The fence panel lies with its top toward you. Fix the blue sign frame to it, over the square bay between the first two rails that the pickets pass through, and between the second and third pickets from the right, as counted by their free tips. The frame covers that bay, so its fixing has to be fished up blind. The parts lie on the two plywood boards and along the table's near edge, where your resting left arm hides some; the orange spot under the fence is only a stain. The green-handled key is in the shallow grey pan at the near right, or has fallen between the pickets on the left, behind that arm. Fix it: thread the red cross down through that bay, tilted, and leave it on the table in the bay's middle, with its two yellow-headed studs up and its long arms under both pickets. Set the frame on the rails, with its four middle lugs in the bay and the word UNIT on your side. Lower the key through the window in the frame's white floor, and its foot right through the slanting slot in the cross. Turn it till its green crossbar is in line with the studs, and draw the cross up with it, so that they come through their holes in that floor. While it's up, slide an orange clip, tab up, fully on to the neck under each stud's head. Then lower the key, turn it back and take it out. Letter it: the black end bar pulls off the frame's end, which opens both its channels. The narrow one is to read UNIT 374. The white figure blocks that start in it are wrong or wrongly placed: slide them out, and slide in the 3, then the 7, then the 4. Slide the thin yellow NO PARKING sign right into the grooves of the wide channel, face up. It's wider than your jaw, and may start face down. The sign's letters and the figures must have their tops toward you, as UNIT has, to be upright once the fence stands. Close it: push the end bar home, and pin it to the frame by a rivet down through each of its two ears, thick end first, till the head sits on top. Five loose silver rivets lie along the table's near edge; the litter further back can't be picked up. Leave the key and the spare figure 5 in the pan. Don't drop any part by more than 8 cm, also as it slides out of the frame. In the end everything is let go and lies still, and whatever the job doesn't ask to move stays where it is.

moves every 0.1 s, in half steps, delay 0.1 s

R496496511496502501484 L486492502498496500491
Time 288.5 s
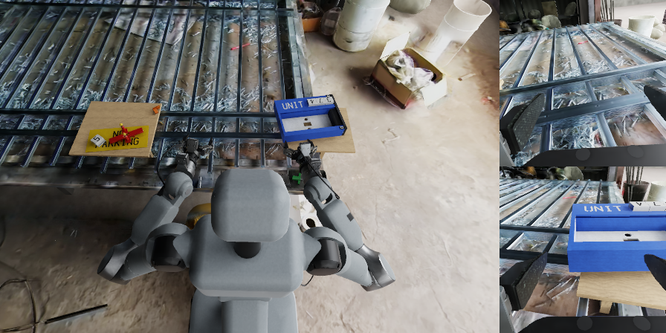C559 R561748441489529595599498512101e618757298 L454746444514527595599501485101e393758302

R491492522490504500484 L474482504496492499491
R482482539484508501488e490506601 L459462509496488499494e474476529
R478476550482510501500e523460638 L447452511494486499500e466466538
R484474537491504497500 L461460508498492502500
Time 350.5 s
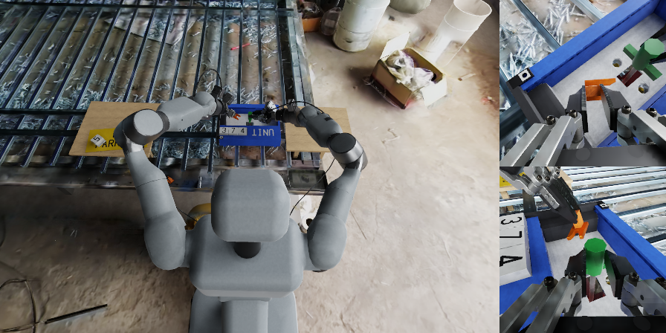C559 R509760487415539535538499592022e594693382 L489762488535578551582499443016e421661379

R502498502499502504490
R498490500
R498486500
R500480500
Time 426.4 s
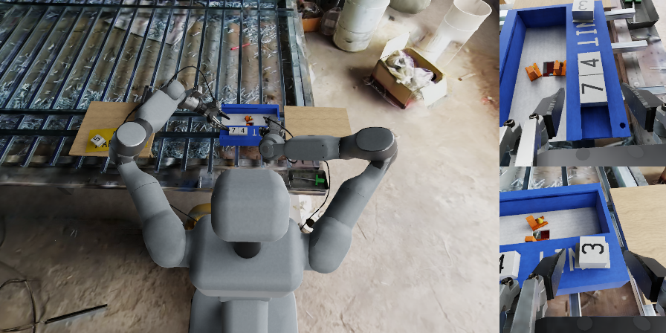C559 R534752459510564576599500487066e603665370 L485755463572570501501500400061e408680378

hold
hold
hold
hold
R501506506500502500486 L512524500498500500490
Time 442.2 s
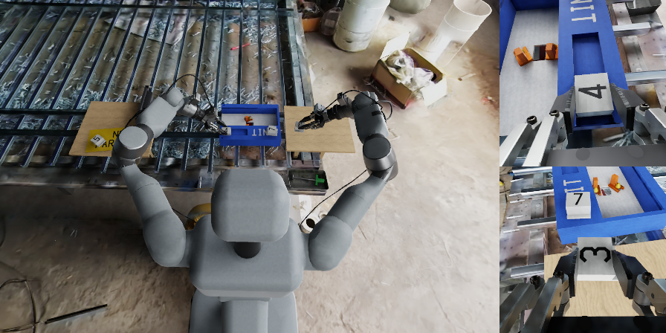C559 R567753464425565513517500598038e612684369 L479765462572570500500499400038e407687379

L421502503
L439482502
L456460503
L487446506500490502490
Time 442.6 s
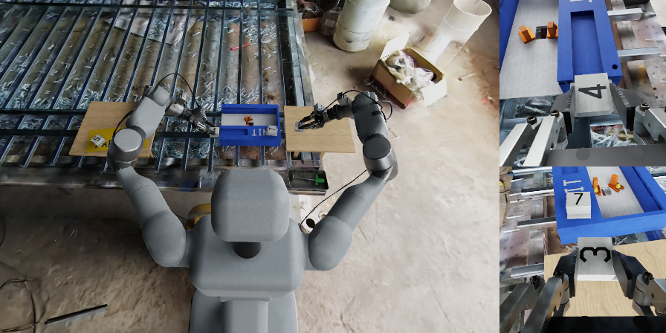C559 R567753464425565513517500598038e612684369 L466763462571570499500499400038e403687376

L509446507500482502490
L538468496500476500490e453474459
L552488495500468498490e448486454
L563494490500466498490
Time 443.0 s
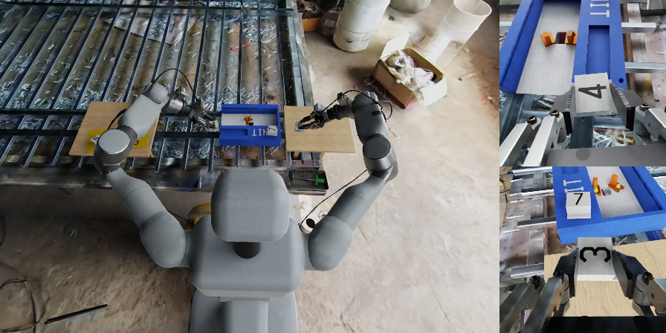C559 R567753464425565513517500598038e612684369 L468756465569571512518499402038e397681370

L567492489500466498490
L566492485500468498490
L562494486500466500490
L563494488500466500490
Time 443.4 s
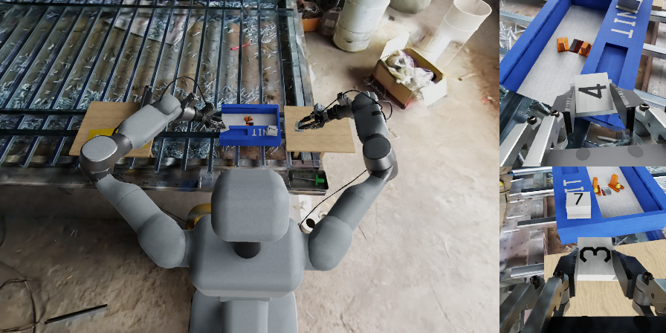C559 R567753464425565513517500598038e612684369 L479756465563571531545499411038e390680364

L565494487502468498490
L563496490500466498490
L561500488498466500490
L565498487500468500490
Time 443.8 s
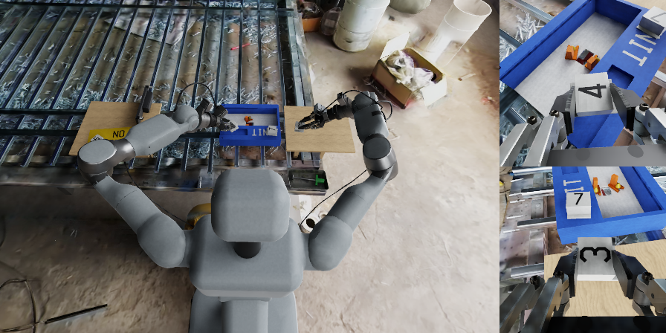C559 R567753464425565513517500598038e612684369 L491756466550571550572499430038e391681365

L567498487500468500490e538490534
L565498489500466500490e550486542
L561496492500466500490
L560498494500466500490
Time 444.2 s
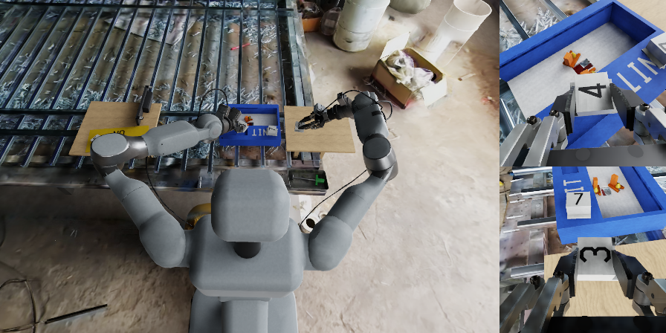C559 R567753464425565513517500598038e612684369 L500756465536571561586499450038e398681371

L562498494500466500490
L564498494500466500490
L556498497500468500490
L536498500502480500490
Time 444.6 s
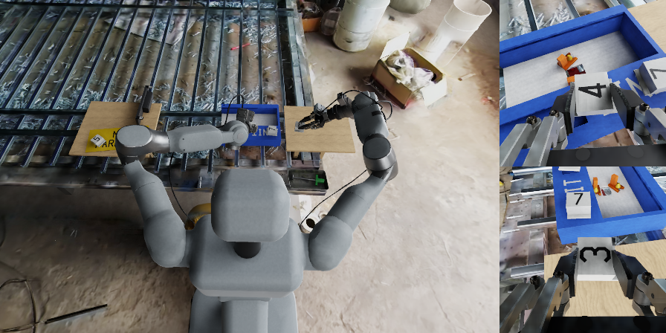C559 R567753464425565513517500598038e612684369 L511756465518571568597499475038e413682381

L523508502502488500490
L512518502500488500490
L516520499498492500490e524526512
L510514500500494500490e515524508
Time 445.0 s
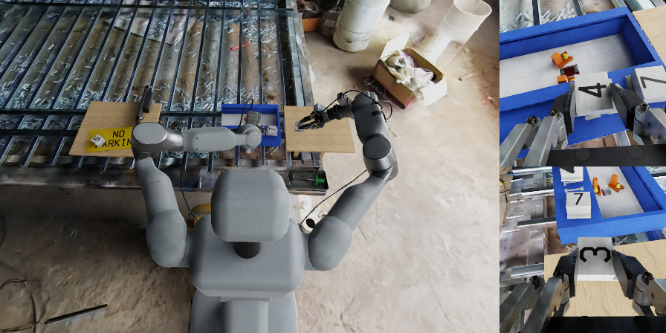C559 R567753464425565513517500598038e612684369 L516759465511571570599500485038e422685386

L504512501
L502512502
L500512502
L500514500
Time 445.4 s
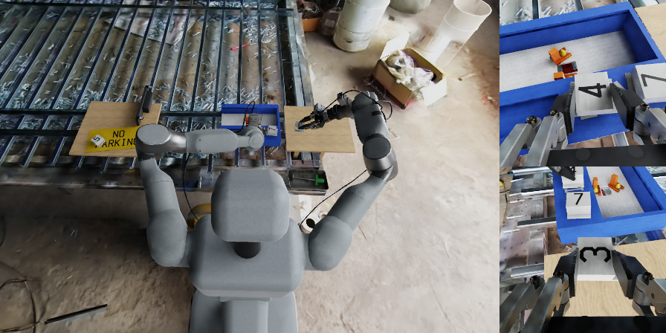C559 R567753464425565513517500598038e612684369 L517761465510571570599499487038e424688387

L502514500
L500508500
L500502502500500500515
L500502502500500500515
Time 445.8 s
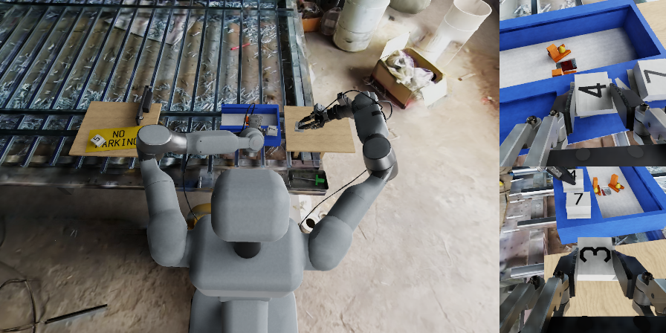C559 R567753464425565513517500598038e612684369 L517763465510571570599499487038e424689387

L500502500500500500513
hold
hold
hold
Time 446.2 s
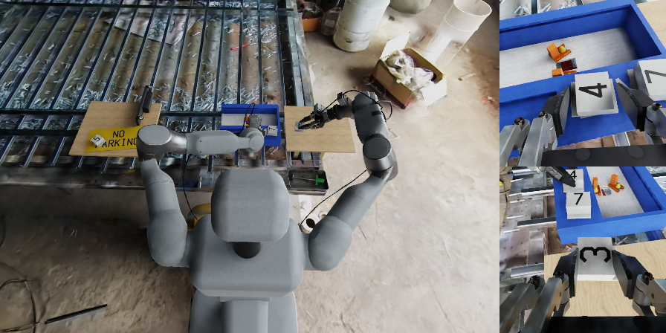C559 R567753464425565513517500598038e612684369 L517763465510571570599499487051e424689387

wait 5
R486494500 L500488498
R471486499 L497478494
R449474498 L497458492
R437470498 L494448491
R453478496 L497458496
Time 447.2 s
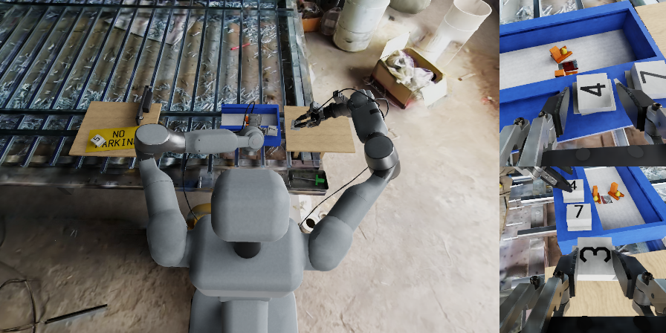C559 R560750465425565514518500598038e613681369 L517758463510571570599500487051e423687386

R450482494 L477474498500496498500
R441480498 L456482493496492499500
R426474496 L448478494498492498500
R447482497 L471482497
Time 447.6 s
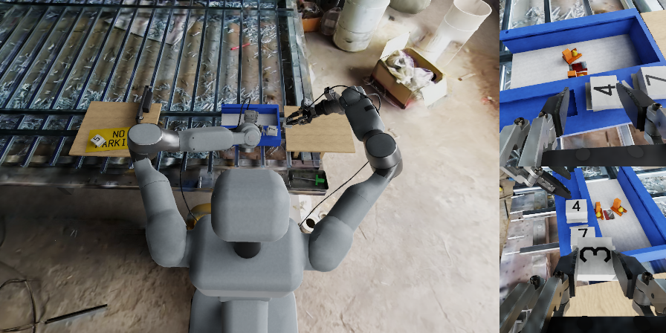C559 R550745465425565514518500598038e612677368 L511754462508572569599499490051e419684384

R447486497 L459494497498492500500
R437490500 L438500494496488499500
R420488495 L424498496496488499500
R444490495e495502505 L449498498498492498500
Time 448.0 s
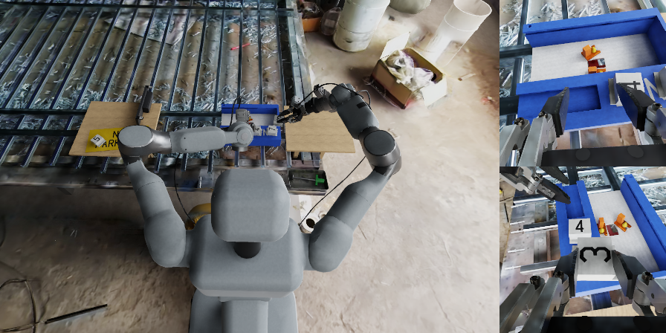C559 R538743465425565514518500598038e610674369 L501753461504573568600498496051e412683381

R446494495e495506507 L451498498498492500505
R433496499 L438502494498490500505
R420500495 L424502496496486499500
R442500493 L449500496498490498500
